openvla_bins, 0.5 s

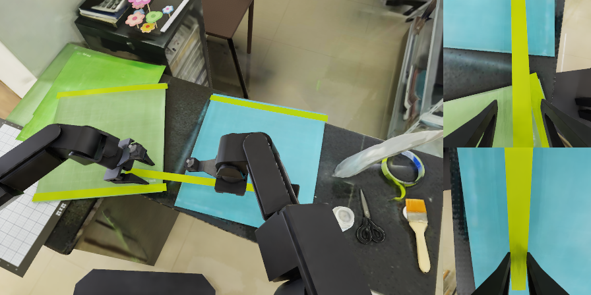R 27 89 698, 4 44 90, 16 -89 43, 18. L -191 65 733, 64 43 64, -16 89 -43, 50. Camera 721, -5 -44 -90

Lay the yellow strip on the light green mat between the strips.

128 128 128 128 128 128 34 128 128 126 129 129 129 34
